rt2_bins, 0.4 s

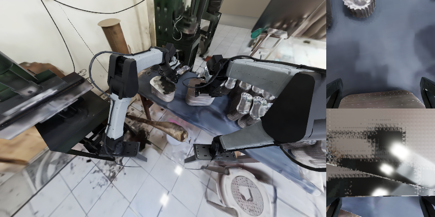R 310 -230 108, 26 -2 -96, -5 -100 1, 98. L 475 -27 101, 35 -30 -89, -65 -76 1, 98. Camera -84 4 545, 55 4 -83, 4 -100 -2

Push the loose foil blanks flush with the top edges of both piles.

0 122 129 163 128 109 128 0 123 133 126 128 129 128 0
